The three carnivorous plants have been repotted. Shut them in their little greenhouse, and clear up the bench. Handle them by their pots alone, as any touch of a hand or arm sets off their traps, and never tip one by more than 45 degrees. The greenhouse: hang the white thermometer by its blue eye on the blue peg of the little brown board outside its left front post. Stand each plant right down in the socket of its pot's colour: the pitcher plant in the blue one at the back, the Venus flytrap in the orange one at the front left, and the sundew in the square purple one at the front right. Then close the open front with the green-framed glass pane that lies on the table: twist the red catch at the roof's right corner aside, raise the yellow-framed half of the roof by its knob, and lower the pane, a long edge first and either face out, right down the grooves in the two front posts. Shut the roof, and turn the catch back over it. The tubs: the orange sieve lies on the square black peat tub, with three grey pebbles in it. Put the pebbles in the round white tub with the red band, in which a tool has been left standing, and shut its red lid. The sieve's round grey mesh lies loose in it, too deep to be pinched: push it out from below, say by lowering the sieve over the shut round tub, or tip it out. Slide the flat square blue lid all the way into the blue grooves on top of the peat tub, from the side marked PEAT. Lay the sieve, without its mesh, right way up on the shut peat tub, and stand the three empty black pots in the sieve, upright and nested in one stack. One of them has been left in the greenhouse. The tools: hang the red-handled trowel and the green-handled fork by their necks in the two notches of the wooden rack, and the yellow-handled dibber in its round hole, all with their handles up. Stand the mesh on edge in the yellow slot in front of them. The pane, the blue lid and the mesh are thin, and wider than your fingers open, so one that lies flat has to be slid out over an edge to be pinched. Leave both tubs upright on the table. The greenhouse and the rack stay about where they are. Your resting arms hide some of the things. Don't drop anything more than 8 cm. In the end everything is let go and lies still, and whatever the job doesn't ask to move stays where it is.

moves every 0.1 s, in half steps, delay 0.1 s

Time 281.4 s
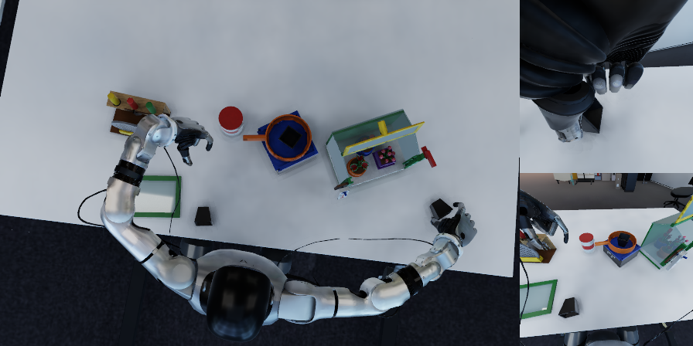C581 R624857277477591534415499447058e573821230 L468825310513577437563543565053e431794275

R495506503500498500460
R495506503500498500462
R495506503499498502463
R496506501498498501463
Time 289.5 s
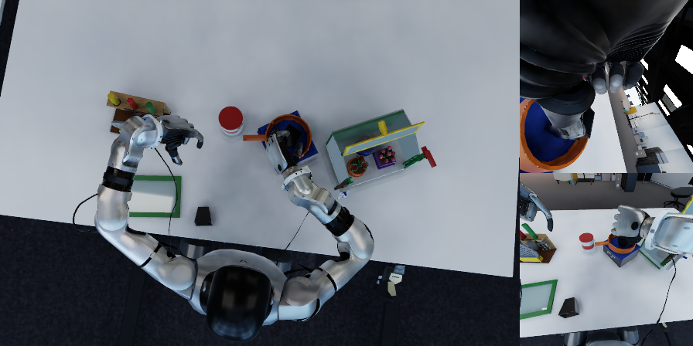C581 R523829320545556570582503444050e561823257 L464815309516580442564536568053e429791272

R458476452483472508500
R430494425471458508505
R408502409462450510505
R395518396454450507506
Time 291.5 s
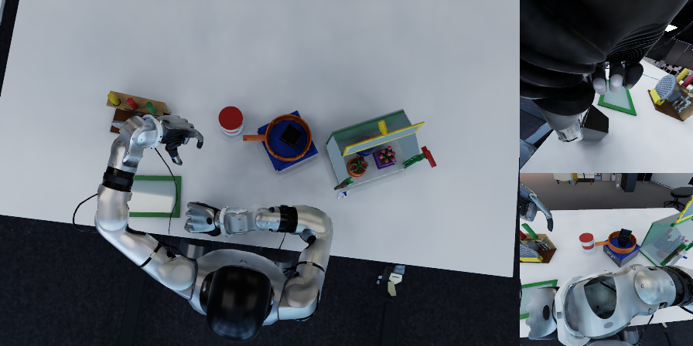C581 R471847272500599517600499503058e538830269 L464815309516580442564536568053e429791272

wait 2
R498516499
R499532502
R499542504500502500500
R500542506
R500538506
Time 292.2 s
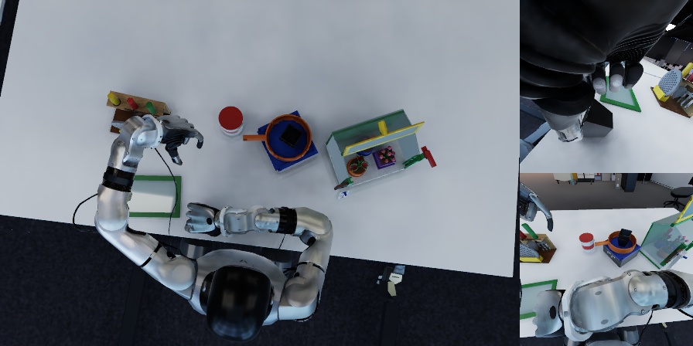C581 R470852272500599515600500502058e538832267 L464815309516580442564536568053e429791272

R500532506
R501520504
R501510502
R502502501501500498460
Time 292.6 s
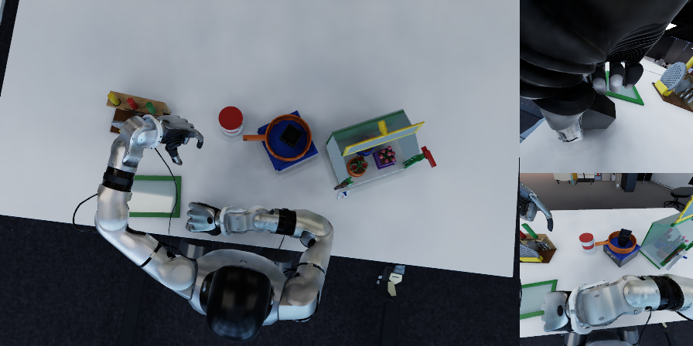C581 R470857273500599516600500502058e539834266 L464815309516580442564536568053e429791272

R502500501501500498460
R502500501501500498463
R500500500500500500463
R500500500500500500463
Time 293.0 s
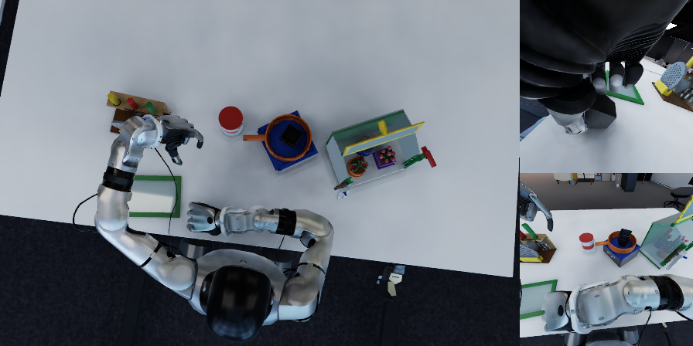C581 R470857273500599516600499502041e539834266 L464815309516580442564536568053e429791272

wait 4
R500478500
R502456501
R505438504495506509490
R510436507491512516490
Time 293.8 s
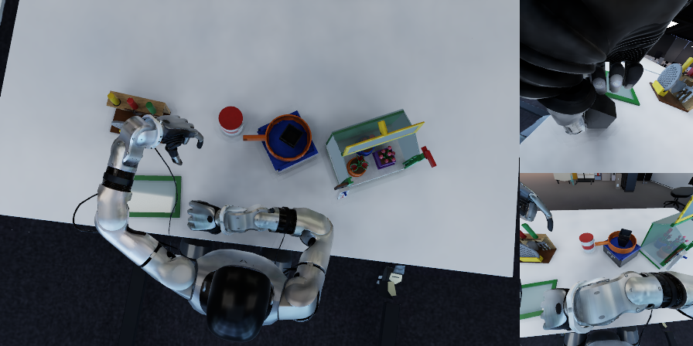C581 R471853274502599517600498501041e539832267 L464815309516580442564536568053e429791272

R532424526482526532490
R548412543475540543490
R562410553470550552490
R561410555469552556490
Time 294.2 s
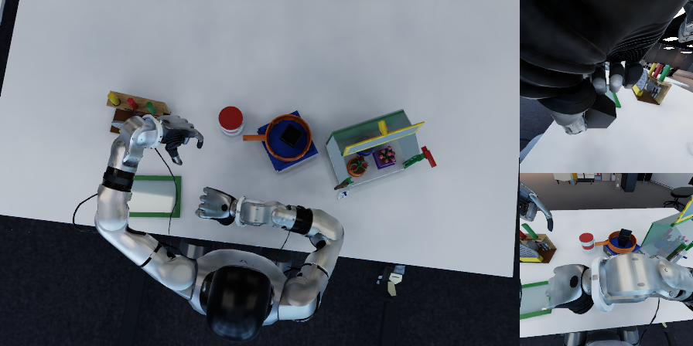C581 R478842280488599507597513481041e546832264 L464815309516580442564536568053e429791272

R562418558471554556490
R564422560472554554490
R566432561472556554490
R568438566472558552490
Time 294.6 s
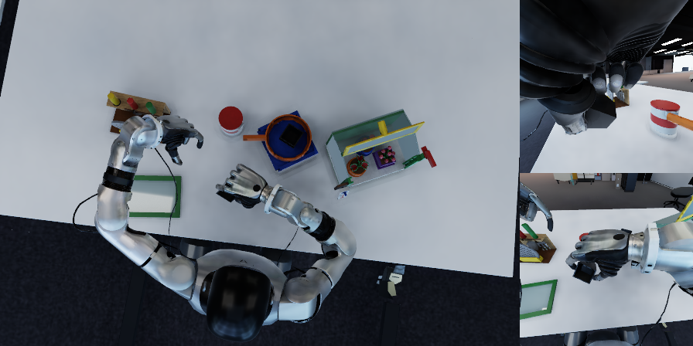C581 R490830290458591498577534446041e554834257 L464815309516580442564536568053e429791272

R570450566470558552490e518508474
R570456566471560550490e512506481
R571466564471560550490
R571472564471562550490
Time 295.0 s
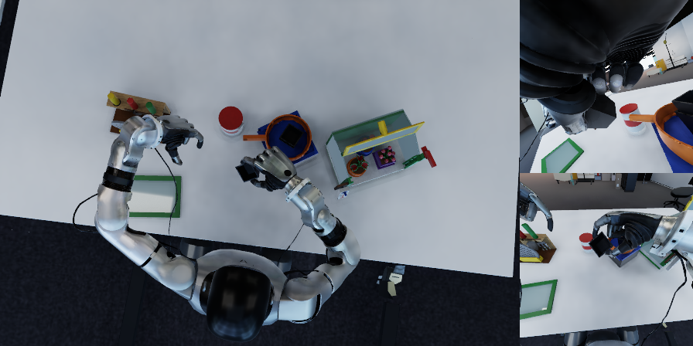C581 R502822301433574503540539417041e556836253 L464815309516580442564536568053e429791272

R569480562471562548490
R570488560472564546490
R567498557473562544490
R564506552473560542490
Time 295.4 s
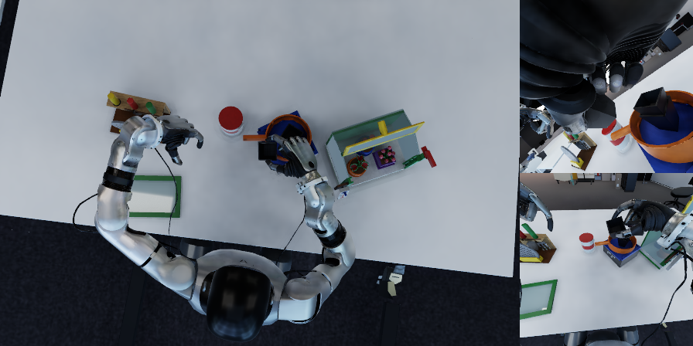C581 R513820312418554519496527404041e554839253 L464815309516580442564536568054e429791272

R557512546477556537490
R555516541478552531490
R545516532483544524490
R536514525486538519490
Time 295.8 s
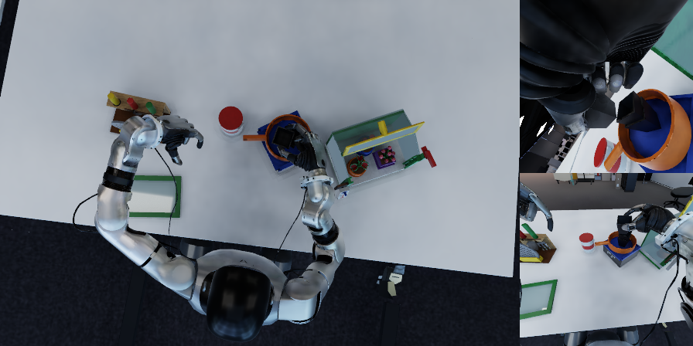C581 R522822319416539538462508408041e548842255 L464815309516580442564536568054e429791272

R524510517490528512490
R518508511493520508490
R510504507497512503490
R505500504
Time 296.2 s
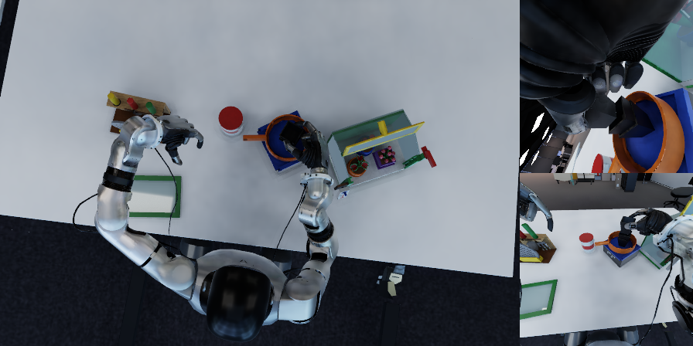C581 R525824322419534548448497415041e545842257 L464815309516580442564536568054e429791272

hold
hold
R499496502
R499496502
hold
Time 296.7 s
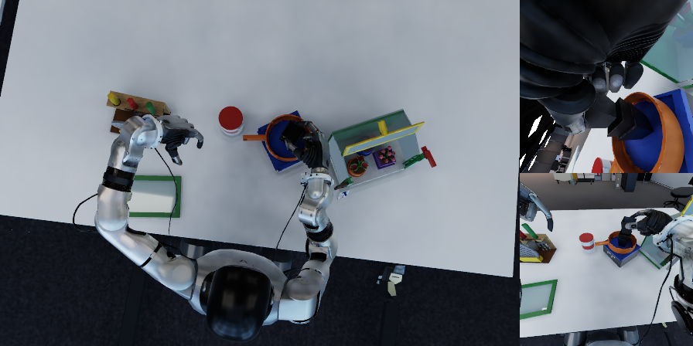C581 R526824322420534550446497416041e545842257 L464815309516580442564536568054e429791272

hold
hold
hold
hold
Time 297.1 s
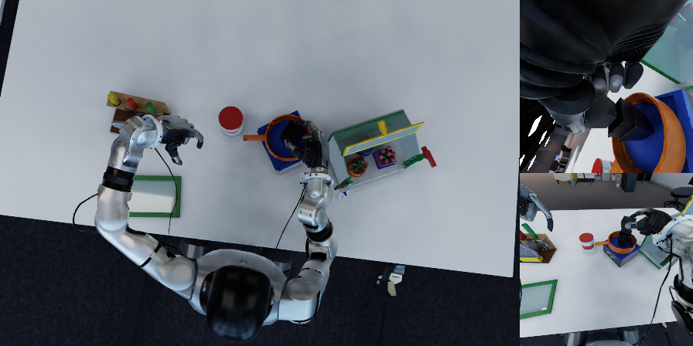C581 R526824322420535550446497416041e545842257 L464815309516580442564536568054e429791272

R498510499
R498522499
R498532499
R498532501
R496530501
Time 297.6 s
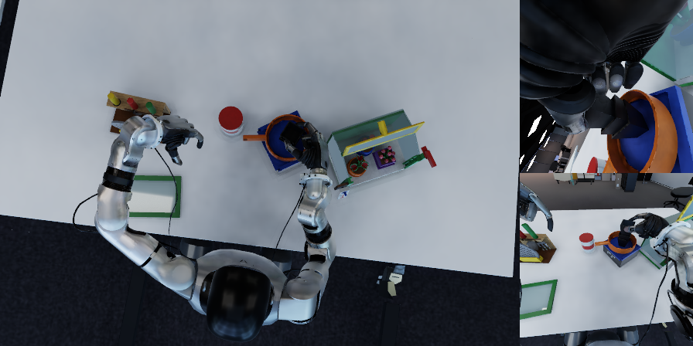C581 R526828322421535550446498416041e544844255 L464815309516580442564536568054e429791272

R496528501
R498518501
R498508499
R498504499498498499518
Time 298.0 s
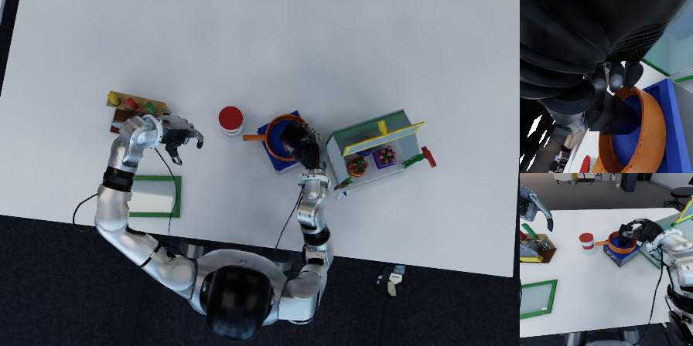C581 R525832322421535550446498416041e543847253 L464815309516580442564536568054e429791272

R499504498498500501518
R499504498498500501516
R499502498499500502505
hold
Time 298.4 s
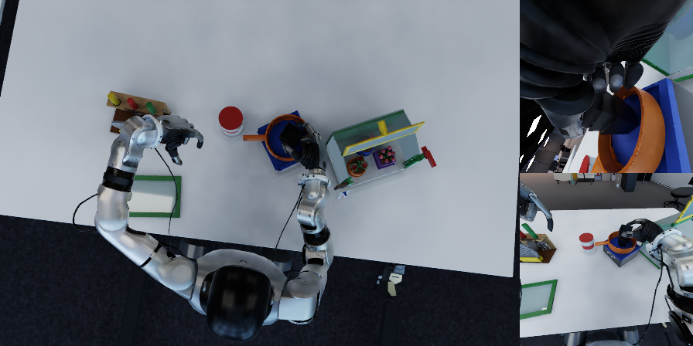C581 R525832322421535550446498416050e543847253 L464815309516580442564536568054e429791272

hold
hold
hold
hold
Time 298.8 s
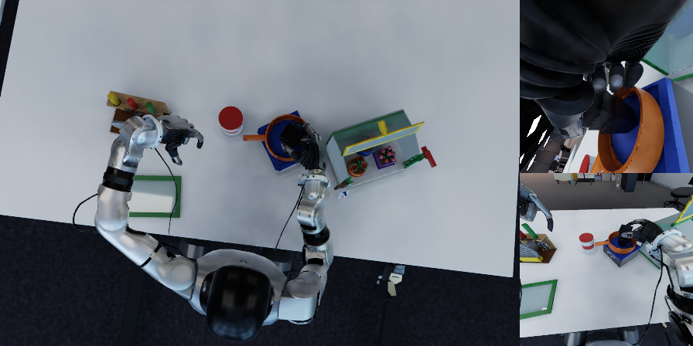C581 R525832322420535550446498416051e543846253 L464815309516580442564536568054e429791272

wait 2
R502482499 L486500506508510507500
R504466495 L471500512517522513500
R504454493 L456506514531538515500
R507454492 L450514513540548514500
R506464493 L446524507548550508496
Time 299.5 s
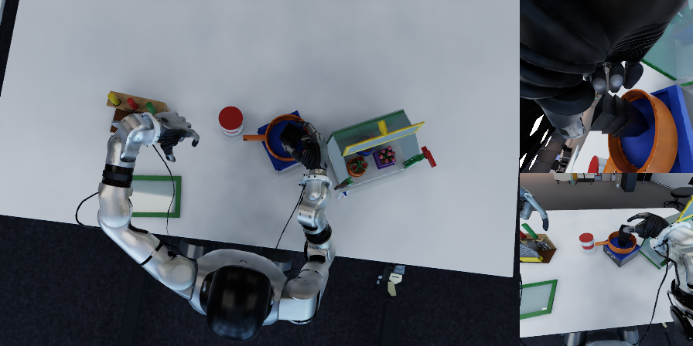C581 R525826322420534550447499415051e544844255 L459815311503587450571533562054e430792273

R504472495 L448532501551552502500
R503486497 L448538493552544499500
R502494499 L451542488551538496500
L459540484542528498500
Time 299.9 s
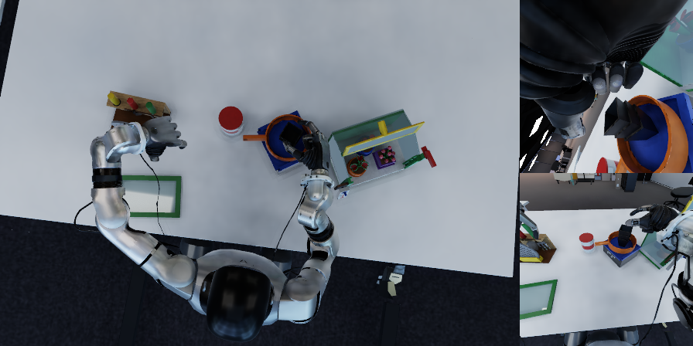C581 R526821321420534550446498416051e545841258 L450822311493597479586517548054e427796272

L468536482534522499500
L473530484529516502500
L475528486527512502500
L474526488527508502500
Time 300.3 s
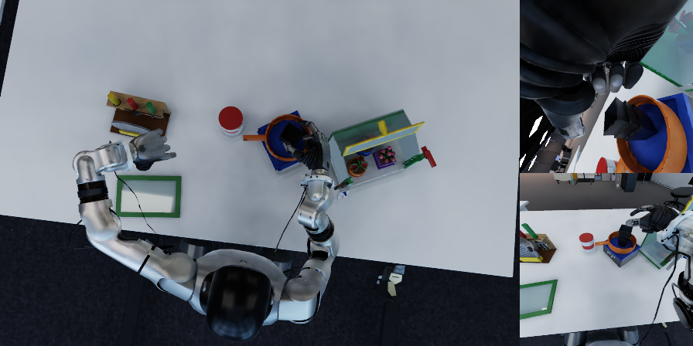C581 R526821321420534550446498416051e546841258 L443830308494600498591507541054e422799265

L472526488528506504500
L474522490528502504500
L477516493527502506500
L484510497526502505500e496458457
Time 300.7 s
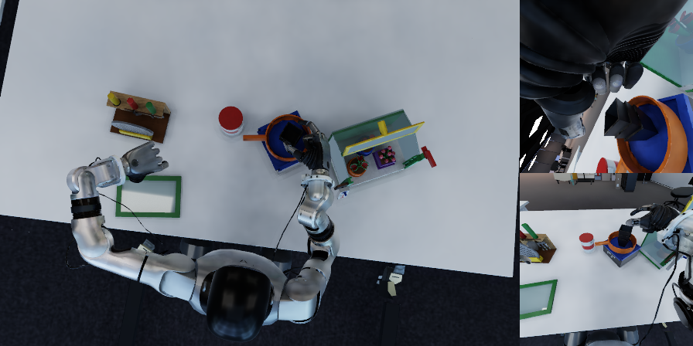C581 R526821321420534550446498416051e546840258 L438837304493599508591503541054e417800257

L488510499522502504500e506446466
L490512499516500503500
L490524493510498501500
L486524492510496501500
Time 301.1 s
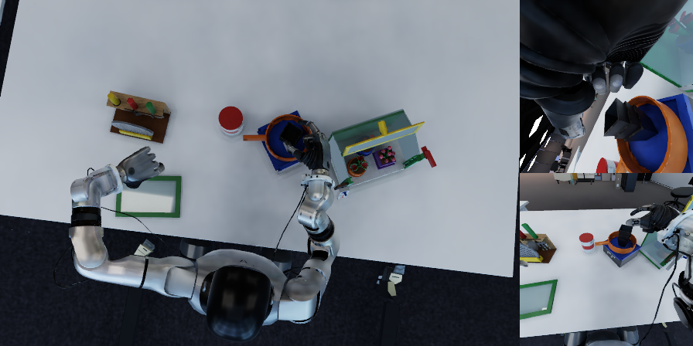C581 R526821321421534550446498416051e546840258 L435839303491598520591500541054e418792251

L484526489510494503500
L475538480512488503500
L463552470513482506500
L456562464512476508500
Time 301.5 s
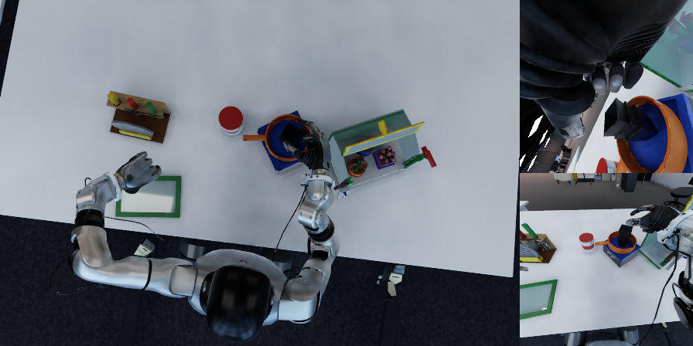C581 R526821321421534550446498416051e546840258 L432844301489596526589498545054e420786249

L454560464510472507500
L461548468506476508500
L468534474502480507500
L478520481499488504500
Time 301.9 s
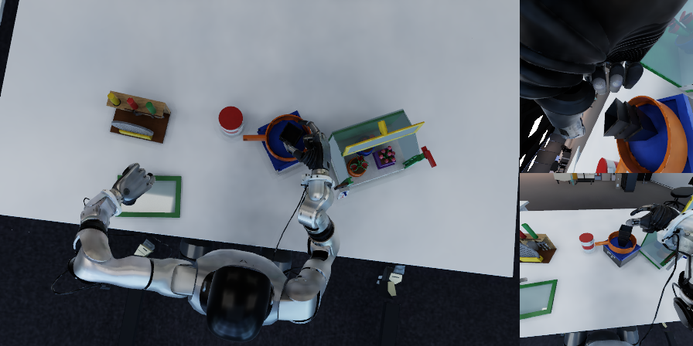C581 R526821321421534550446498416051e546840258 L427852297482593532583497556054e421785249

L486514485497492503500
L489510488497496503500
L491508487
L491508487495498503500
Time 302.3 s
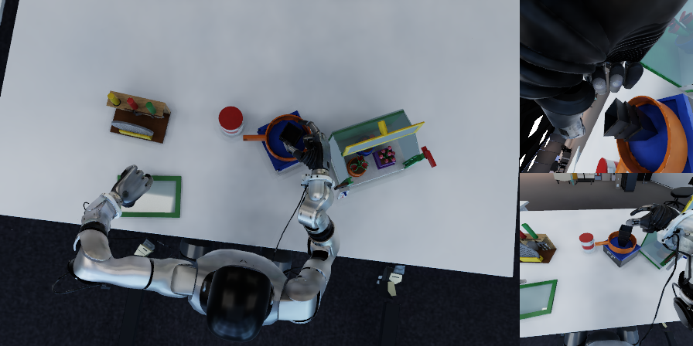C581 R526821321421534550446498416051e546840258 L426853297481592533581496558054e421785249

L493508488493498502500
L494506492
L495504494
L494502498
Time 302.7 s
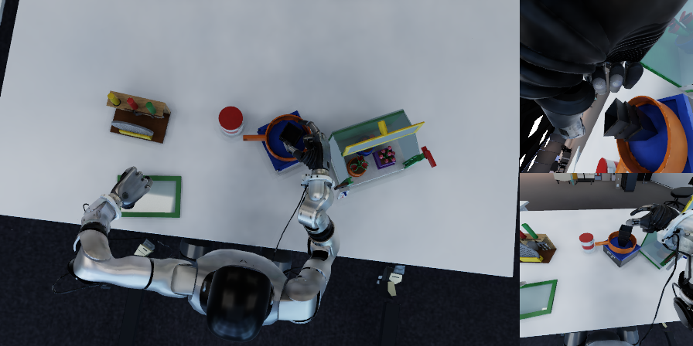C581 R526821321421534550446498416051e546840258 L425854295480593530581498559054e421785249

L496500499
hold
hold
hold
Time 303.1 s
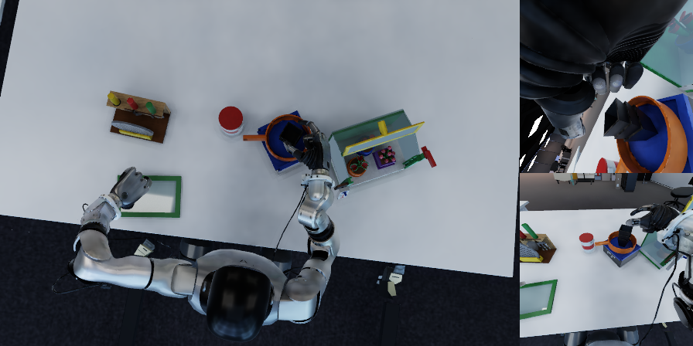C581 R526821321421534550446498416051e546840258 L425854295479593530580499559054e421786249

hold
L498518499
L496534501502498501500
L496536499502498501500
L494526498499500502500
L496520493498500501500
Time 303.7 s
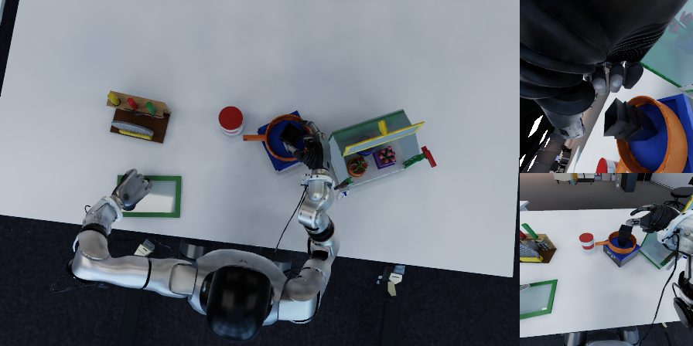C581 R526821321421534550446498416051e546840258 L425859294480594529580498560054e419789249

L498520491496498501500
L500516492
L500514492
L520514489494500498500
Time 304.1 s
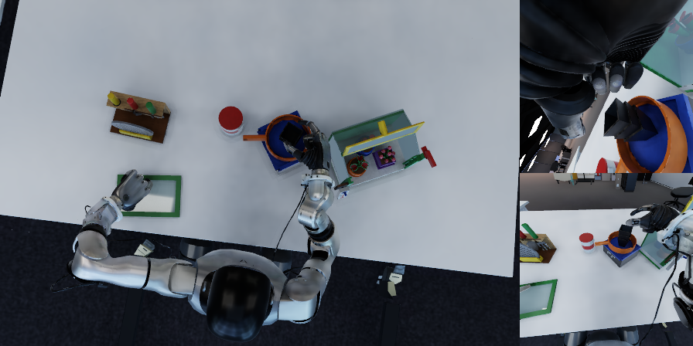C581 R526821321421534550446498416051e546840258 L424860295480593530580498560054e418790249

L539514488494500498500
L556514487495502496500
L570512483494504492500
L573512479492504491500
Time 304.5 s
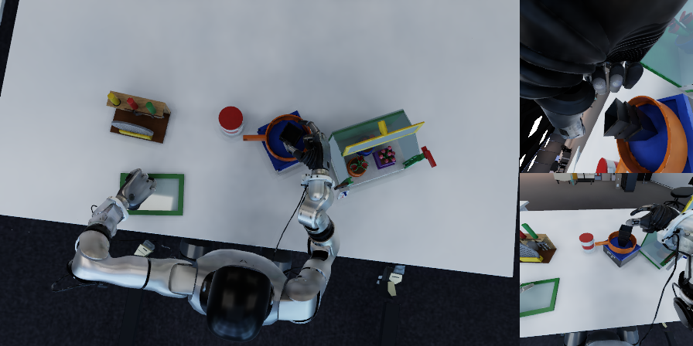C581 R526821321421534550446498416051e546840258 L428860295476592531579500561053e419790249

L573512478492504491500
L500500500500500500500
L500500500500500500500
L480506498
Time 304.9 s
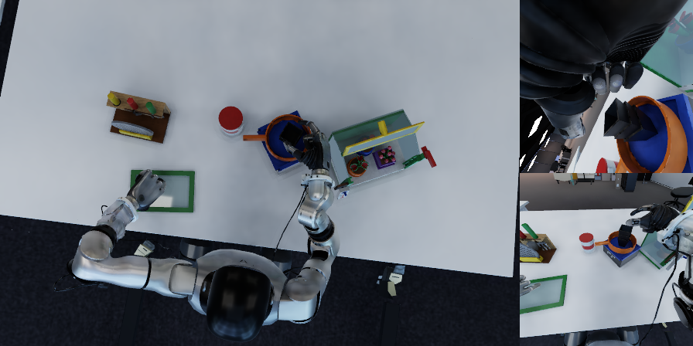C581 R526821321421534550446498416051e546840258 L432860294476592531580501560053e419789249

L485502502
L490502499
L497504497
L499502498
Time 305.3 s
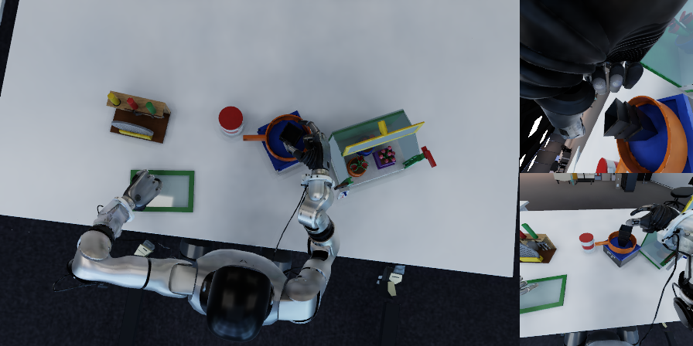C581 R526821321421534550446498416051e546840258 L430860295477592531580500560053e419789249

hold
L499502498
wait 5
L498488501
L494472505
L495468509
L500468513
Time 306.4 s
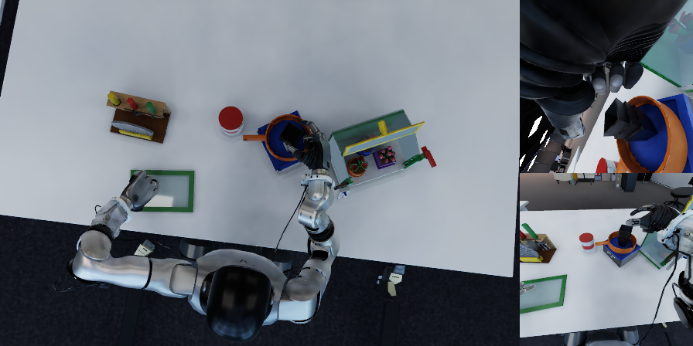C581 R526821321421534550446498416051e546840258 L429858294475593528580503560053e420787249

L502480513
L505486512
L505492510505502497500
L505492510505502497500
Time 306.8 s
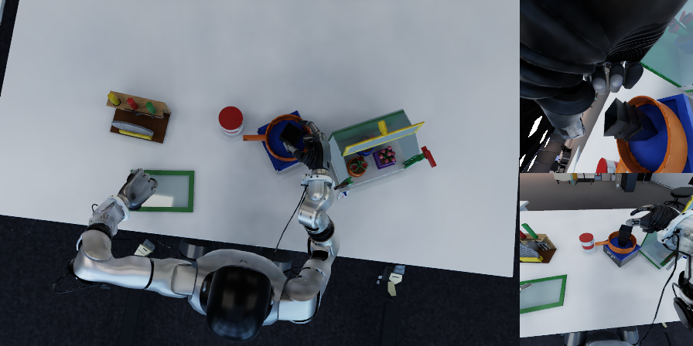C581 R526821321421534550446498416051e546840258 L428856294475593527579503561053e421785249

L505492510505502497500
L505492510
L504494507
L503496505
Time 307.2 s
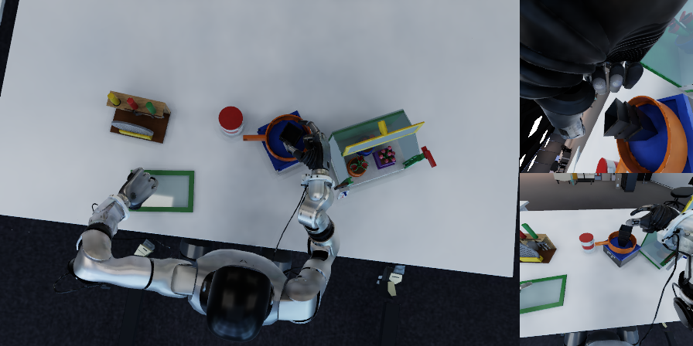C581 R526821321421534550446498416051e546840258 L429856295476593529580502560053e421785249

L501498504
hold
hold
hold
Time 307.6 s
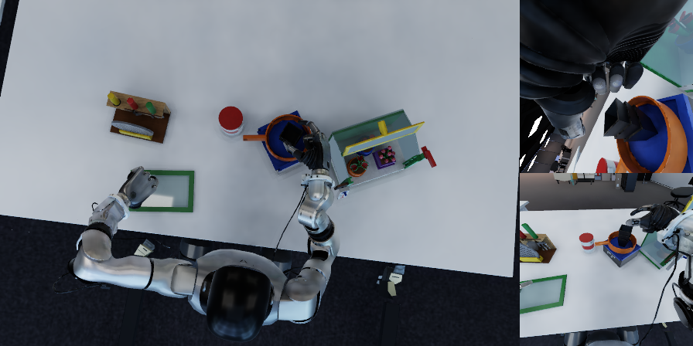C581 R526821321421534550446498416051e546840258 L429855296476593530580501560053e421785249

L503498505503500497500e498502499
L510496517508500488500e493512502
L519492537517500476500e486526504
L521484556527498464500e480542505
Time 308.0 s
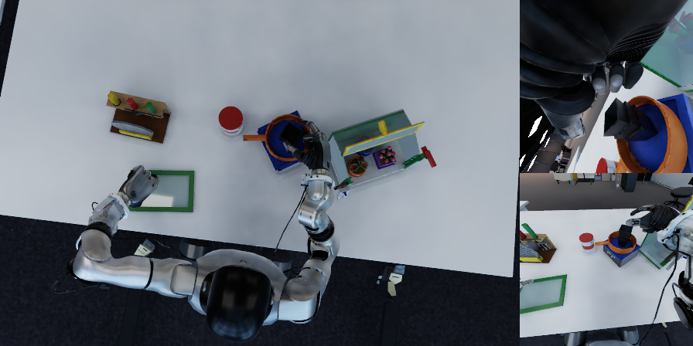C581 R526821321421534550446498416051e546840258 L430855297481593533580495560053e420787249

L515470569536494454500e477552502
L500454577546488449500e476562497
L476446568550480444500e476570489
L449428567560470443500e480574477
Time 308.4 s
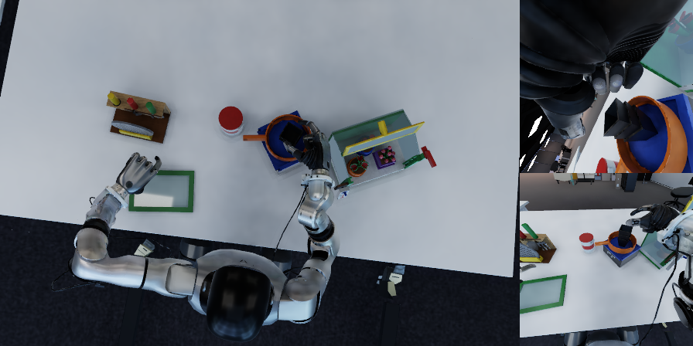C581 R526821321421534550446498416051e546840258 L432852308505586551570461559053e416797249

L423396565574462445500e486572471
L393398538575456449500e491568468
L370416497569450457500e497562462
L364428473562450466500e500552463
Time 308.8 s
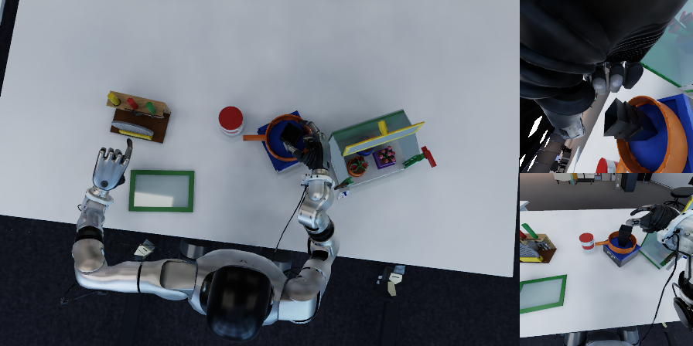C581 R526821321421534550446498416051e546840258 L418840316513556582535420549053e413810243

L375440455553452476500e504542466
L397454453542462483500e504530472
L433466464528474491500e503518482
L468480482516488496500e502506492
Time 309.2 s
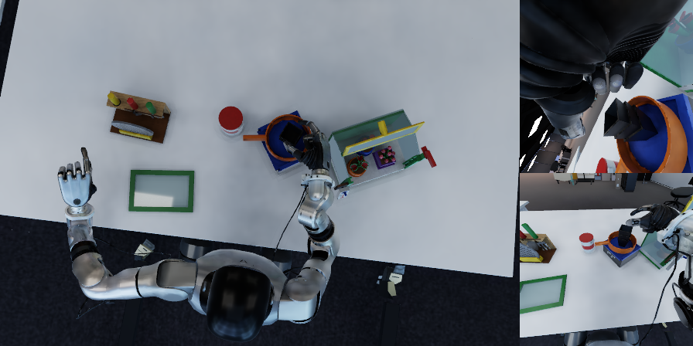C581 R526821321421534550446498416051e546840258 L398832309495530595510405530053e414818237

L490488493506496500500
L496494499
hold
hold
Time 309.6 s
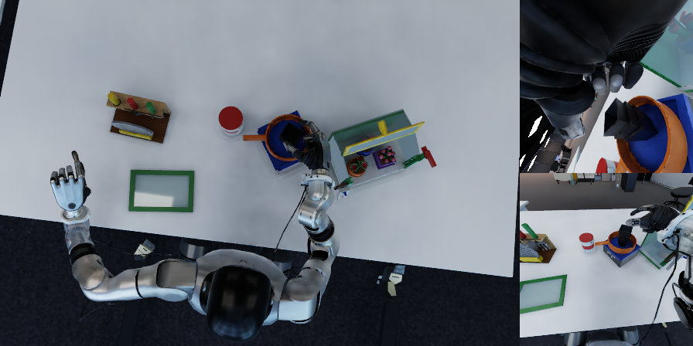C581 R526821321421534550446498416051e546840258 L395830307492525596508404526053e414819237

hold
R471502479496486491500
R443504460495470482500
R398512441495452467500
R369520435495442459500
R353536434497438453495
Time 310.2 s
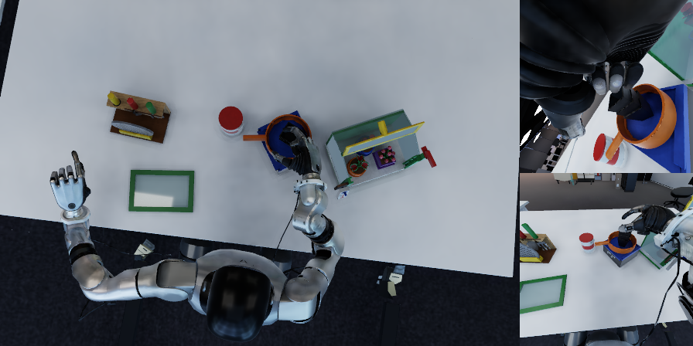C581 R515821314418546534463502407051e548837260 L395830307492525596508404526053e414819237

R351550438496438451495
R355564445496442455500
R360574451496444457500
R369588456494448465500
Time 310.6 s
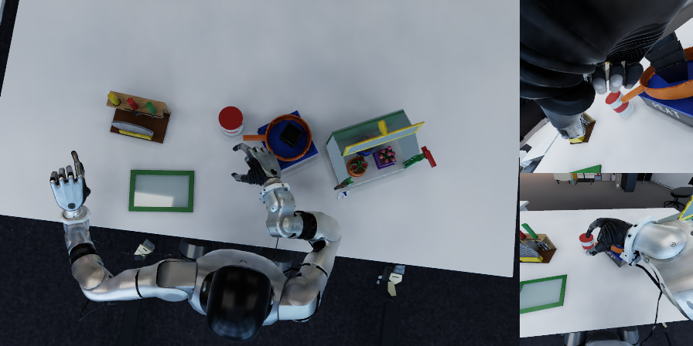C581 R489828304427568503502506400051e543832266 L395830307491525596509404526053e414819237

R378590460492454469500
R395588465492460479500
R406580471494464486500
R429570479494472492500
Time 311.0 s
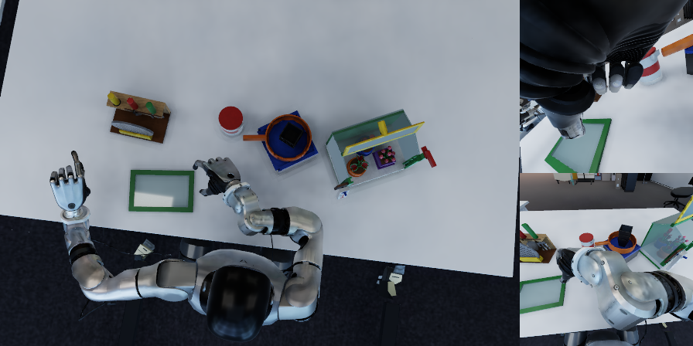C581 R468843297442579480531499405051e532833268 L395830307491525596509404526053e414819237

R439560480495476496500
R458544488496484499500
R469532491496488501500
R483516495498494501500
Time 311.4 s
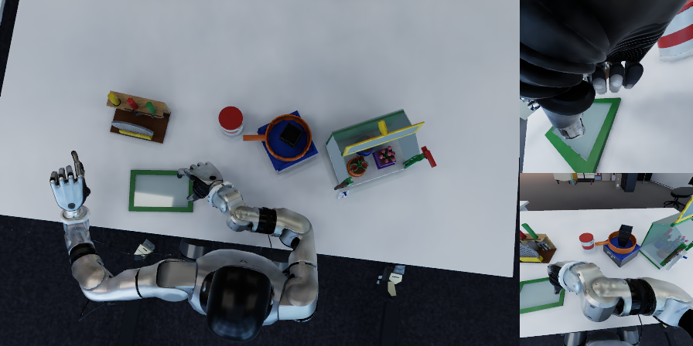C581 R459853294448580470543494410051e526835267 L395830307491525596509404526053e414819237

R491504495
R495498496
R495496496
R494496498
